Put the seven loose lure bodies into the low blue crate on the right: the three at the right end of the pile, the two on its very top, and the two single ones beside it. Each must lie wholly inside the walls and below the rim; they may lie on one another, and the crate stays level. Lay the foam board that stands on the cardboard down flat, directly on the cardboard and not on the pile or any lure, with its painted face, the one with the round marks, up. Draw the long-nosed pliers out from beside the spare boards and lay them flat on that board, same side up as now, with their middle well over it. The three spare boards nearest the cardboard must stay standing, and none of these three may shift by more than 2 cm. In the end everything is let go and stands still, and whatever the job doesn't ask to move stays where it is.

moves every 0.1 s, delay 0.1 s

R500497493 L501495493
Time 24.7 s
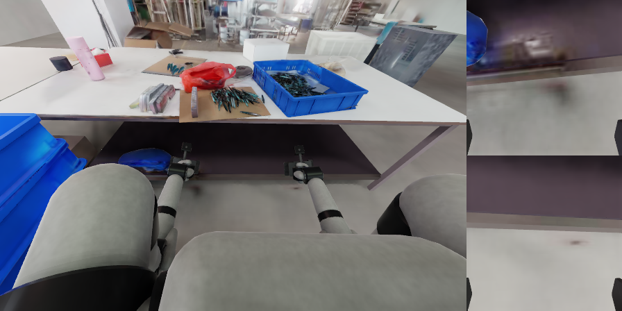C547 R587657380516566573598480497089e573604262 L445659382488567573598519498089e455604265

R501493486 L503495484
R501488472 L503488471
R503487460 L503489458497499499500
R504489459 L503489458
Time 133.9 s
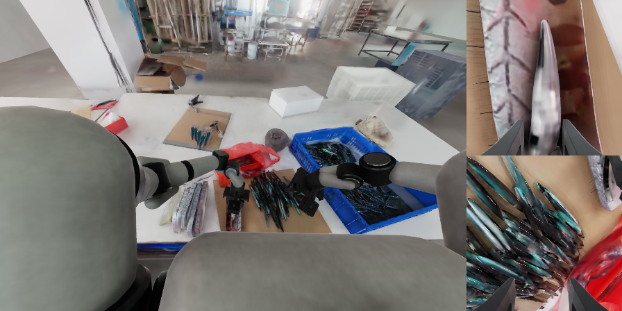C547 R552627325462591517418458539033e617534260 L504664322493591459401500517031e452575300

L497500500
L498500499
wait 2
L499492500
L499486500
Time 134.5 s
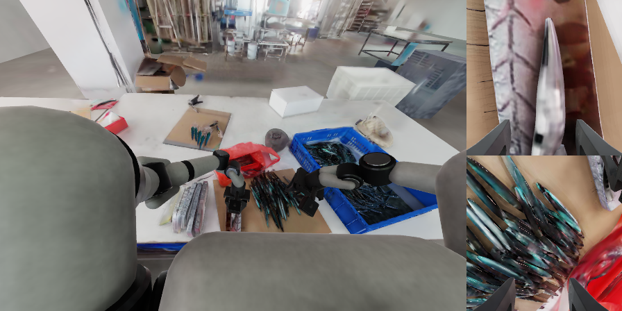C547 R552627325462591517418458539033e617534260 L504664322493591459401500517040e452575300

L499470501
L500457505e488461510
L500448510e490452513
L500445516
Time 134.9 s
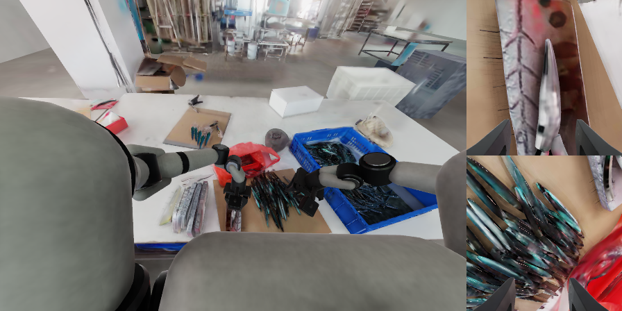C547 R552627325462591517418458539033e617534260 L504653322492590457402500518040e448567302

L501450515
L499459509e499460507
L499473504e503466505
L501482503
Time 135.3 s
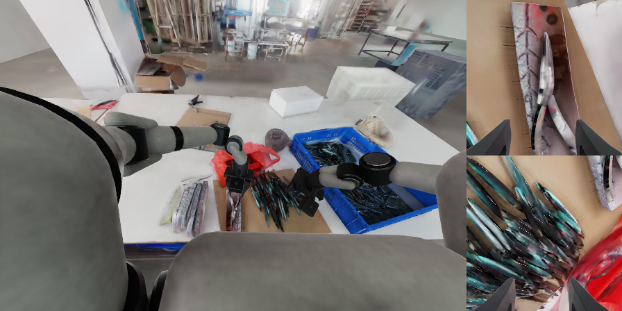C547 R552627325462591517418458539033e617534260 L504635326492591458402500518040e447552305

L503489504
L502496499
L502499498
L502499498
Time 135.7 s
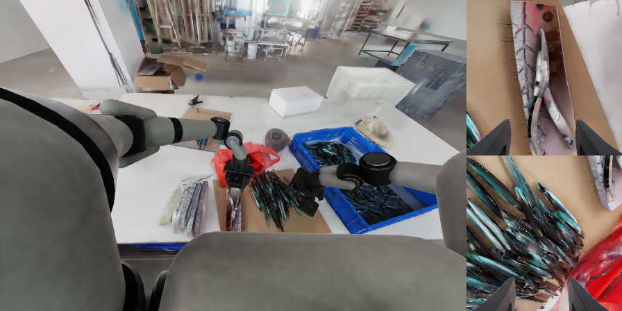C547 R552627325462591517418458539033e617534260 L504631328492591459401499517040e447548306

L502499498
L501499498
L501499498
hold
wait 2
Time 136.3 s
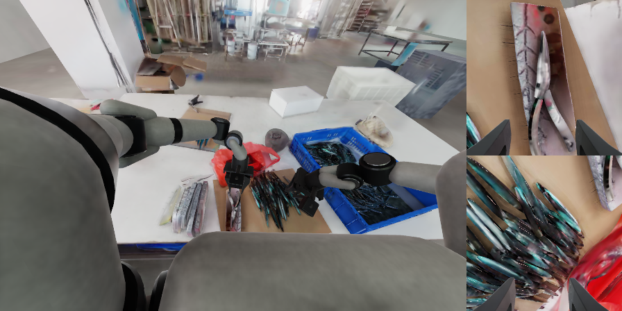C547 R552627325462591517418458539033e617534260 L504632328492591459401499516040e447548306

hold
hold
hold
hold
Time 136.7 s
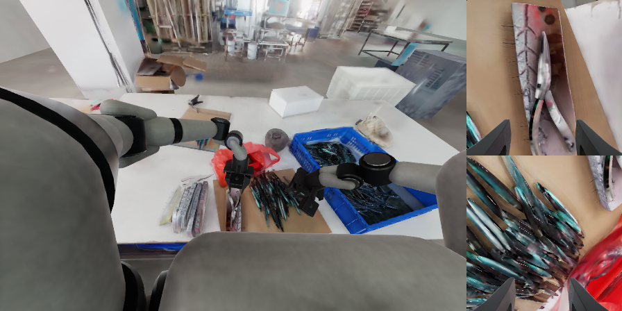C547 R552627325462591517418458539033e617534260 L504631327493591459401499516040e447548306

hold
hold
hold
hold
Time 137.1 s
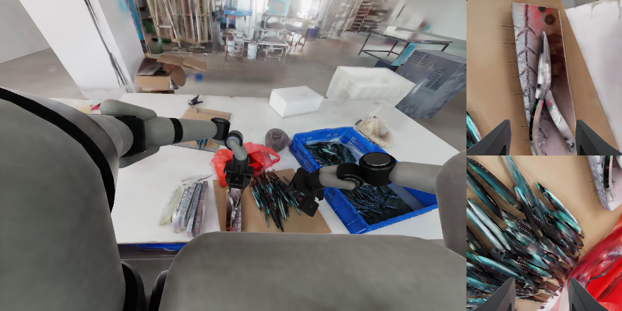C547 R552627325462591517418458539033e617534260 L504631327493591459401499516040e447548306

hold
hold
hold
hold
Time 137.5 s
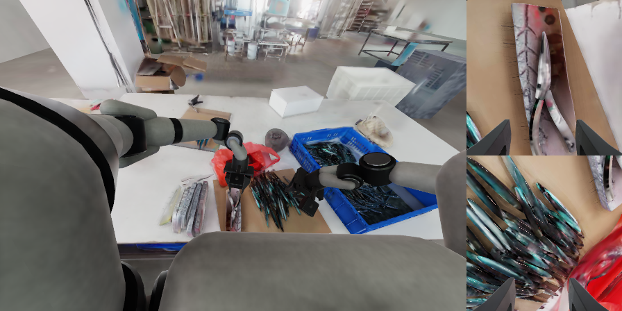C547 R552627325462591517418458539033e617534260 L504631327493591459401499516040e447548306

done
